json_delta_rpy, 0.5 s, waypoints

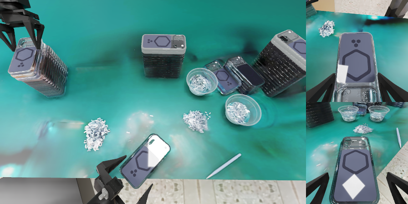R 563 -81 73, 85 29 -45, 32 -95 0, 98. L 417 397 177, -24 -68 -69, -94 34 0, 70. Camera 606 -110 512, 20 40 -90, 89 -46 -1

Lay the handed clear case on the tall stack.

{"right": {"position": {"x": -0.1, "y": 0.6, "z": -0.2}, "grip": 0.87}, "left": {"rotation": {"roll": 0.1, "pitch": -0.4, "yaw": 0.1}, "grip": 1.00}}
